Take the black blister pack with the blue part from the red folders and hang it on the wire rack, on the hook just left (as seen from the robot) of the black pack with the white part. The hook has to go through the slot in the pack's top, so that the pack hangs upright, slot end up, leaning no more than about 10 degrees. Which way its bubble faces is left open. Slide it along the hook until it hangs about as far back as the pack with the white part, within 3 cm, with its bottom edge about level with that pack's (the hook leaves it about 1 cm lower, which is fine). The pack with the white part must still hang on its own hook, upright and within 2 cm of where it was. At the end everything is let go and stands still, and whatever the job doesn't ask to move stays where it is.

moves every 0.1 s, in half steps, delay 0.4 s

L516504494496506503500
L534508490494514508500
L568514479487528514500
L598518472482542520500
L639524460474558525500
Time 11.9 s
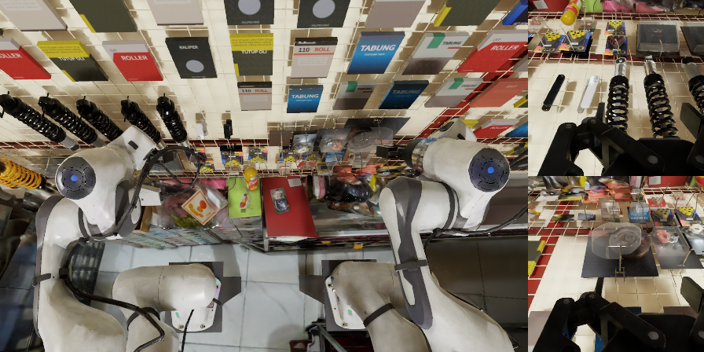C573 R588695330499588548400499499088e575653181 L421698328501588548400502500088e434654178

L665528453469570527500
L683528448465580526500
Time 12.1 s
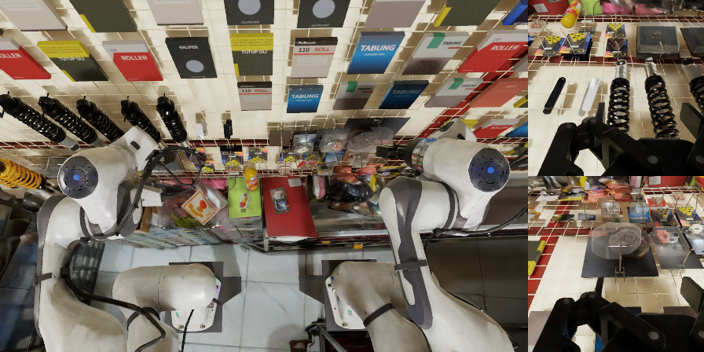C573 R588695330499588548400499499088e575653181 L423699328501589546400500502088e434654178

L690528447463584522500
L693530449460586518500
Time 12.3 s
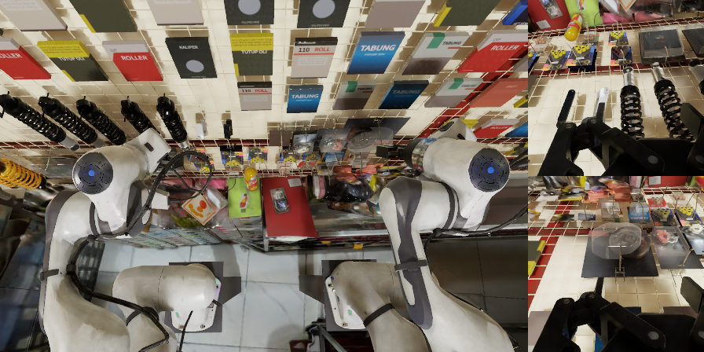C573 R588695330499588548400499499088e575653181 L429701325500591541401495512088e432654179

L694532452457588515500
L692544452455588511500
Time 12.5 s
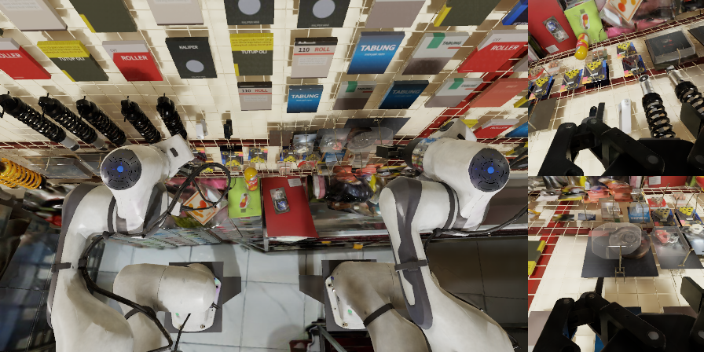C573 R588695330499588548400499499088e575653181 L441704321499594535405489529088e427653180

L689556453454588509500
L681578456463588507500
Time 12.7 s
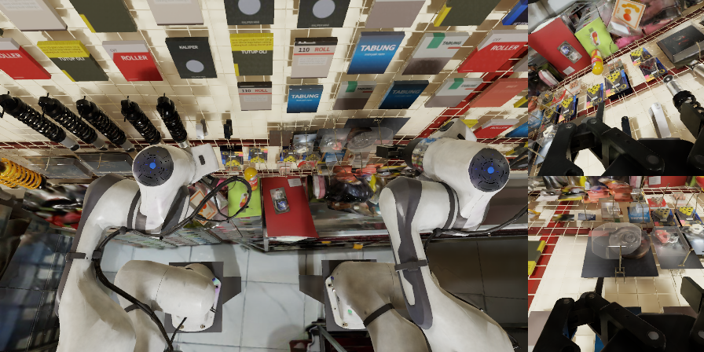C573 R588695330499588548400499499088e575653181 L454707317499596527414486549088e421650183

L675596460475590506500
L659622465485590504500
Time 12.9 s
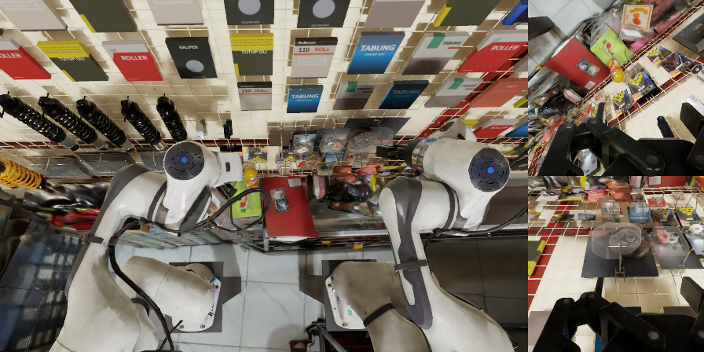C573 R588695330499588548400499499088e575653181 L467710312500598519427487567088e418645191

L644640465491590500500
L615662469492590498500
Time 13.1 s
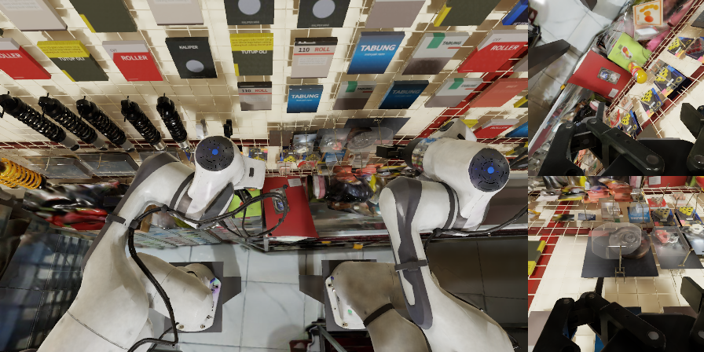C573 R588695330499588548400499499088e575653181 L480714309500600509444493583088e417638200

L591678473492590498500
L569690478493588497500
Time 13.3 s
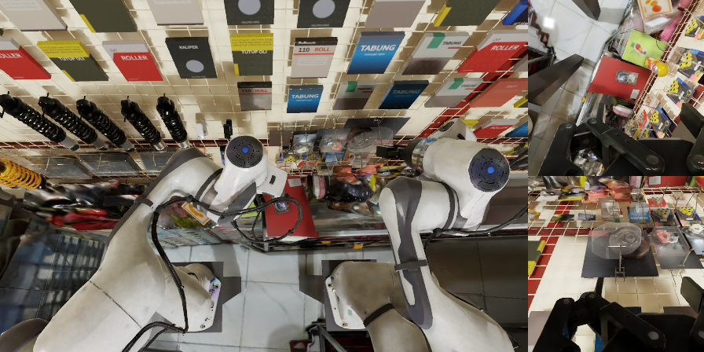C573 R588695330499588548400499499088e575653181 L492722306499600504464496593088e419633211

L555694482495588496500
L545698489496588494500
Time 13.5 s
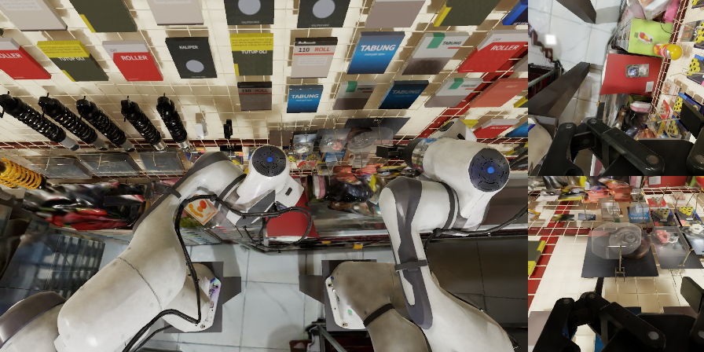C573 R588695330499588548400499499088e575653181 L502732304498600503487497599088e424629220

L537700491499588493500
L531702495501590494500
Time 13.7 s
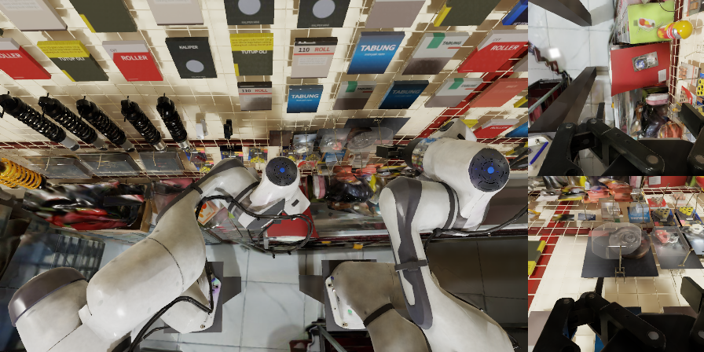C573 R588695330499588548400499499088e575653181 L509745302499600502510498599088e430627228

L525706499501588494500
L519708502507590499500
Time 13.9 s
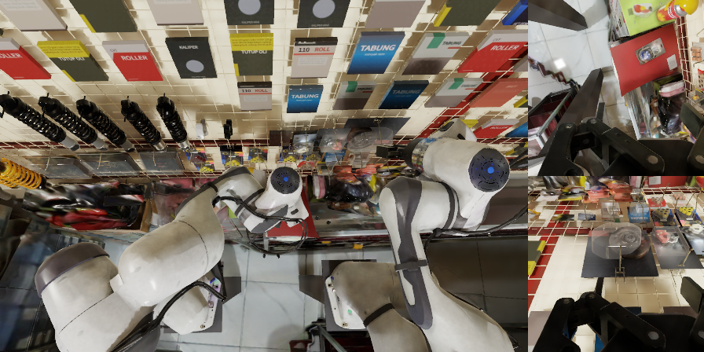C573 R588695330499588548400499499088e575653181 L512759301501600502532498595088e438626238

L516710508514590502500
L514712518519590507500
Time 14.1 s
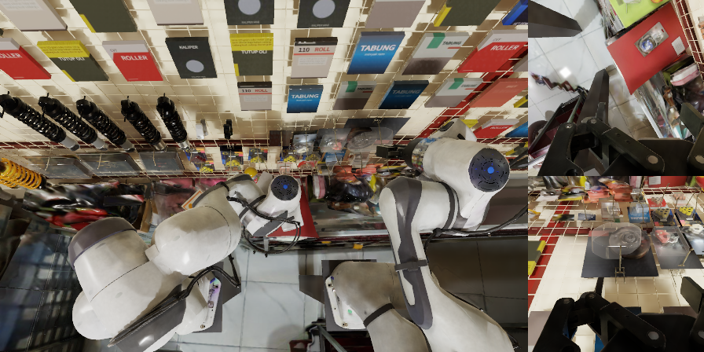C573 R588695330499588548400499499088e575653181 L515773301504600502553497585088e448627248

L514716522522590510500
L514714531523566513500
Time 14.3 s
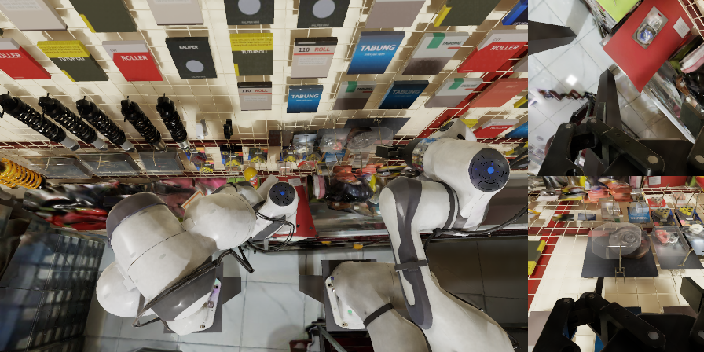C573 R588695330499588548400499499088e575653181 L516788300506600501570495571088e458632259

L515710543523542513500
L513698560523522513500
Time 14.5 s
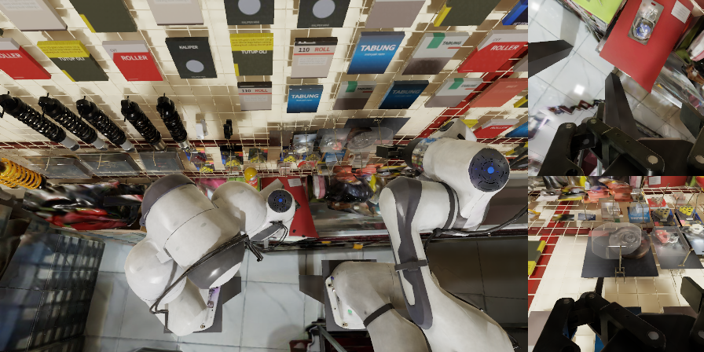C573 R588695330499588548400499499088e575653181 L516802300506600503584493554088e470640269

L513686575523512511500
L512662599523504511500
